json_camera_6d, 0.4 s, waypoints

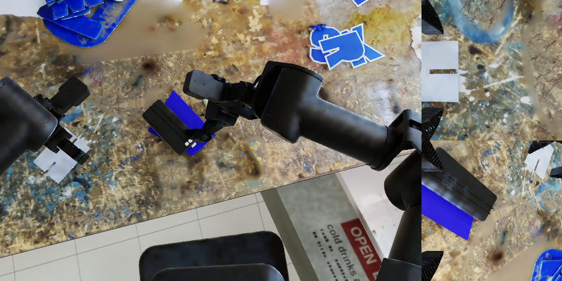R -49 -72 1023, -58 3 81, 23 -95 20, 105. L -360 12 1063, 0 24 97, 77 62 -16, 99. Camera 1046, 0 -23 -97
{"right": {"position": [-0.049, -0.072, 1.023], "rotation": [-0.783, -0.304, -0.543, 0.229, -0.952, 0.202], "gripper": 0.105}, "left": {"position": [-0.360, 0.012, 1.063], "rotation": [0.638, -0.749, 0.180, 0.770, 0.619, -0.155], "gripper": 0.099}}

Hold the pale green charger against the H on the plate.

{"right": {"position": [0.003, -0.100, 1.042], "rotation": [-0.823, 0.094, -0.561, -0.250, -0.945, 0.209], "gripper": 0.105}, "left": {"position": [-0.360, 0.012, 1.063], "rotation": [0.638, -0.749, 0.180, 0.770, 0.619, -0.155], "gripper": 0.098}}
